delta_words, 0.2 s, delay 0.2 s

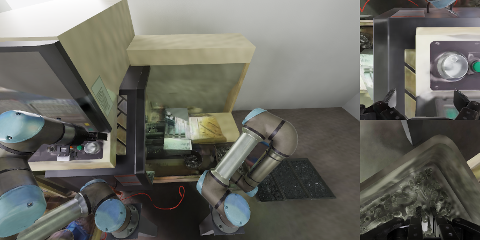R 387 1144 431, 2 100 3, -84 0 54, 15. L -381 504 352, 0 87 49, -100 1 -2, 87. Camera 1266, -1 74 68, 100 1 0

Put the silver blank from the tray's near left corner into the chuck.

R right 1 down 4 tipaway 0 close 1 L open 1
